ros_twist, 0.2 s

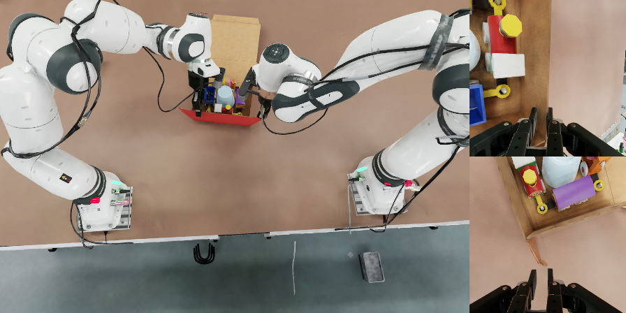R 240 -115 120, -1 0 -100, 89 -46 -1, 19. L 278 142 80, -57 11 -82, -80 15 58, 18. Camera -255 16 1139, 31 0 -95, -6 -100 -1

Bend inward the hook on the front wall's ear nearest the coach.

right_twist: {linear: {x: 0.003, y: -0.002, z: -0.001}, angular: {x: 0.01, y: 0.01, z: 1.82}}
right_gripper: {position: 0.020}
left_twist: {linear: {x: 0.000, y: 0.000, z: 0.000}, angular: {x: 0.00, y: 0.00, z: 0.00}}
left_gripper: {position: 0.018}
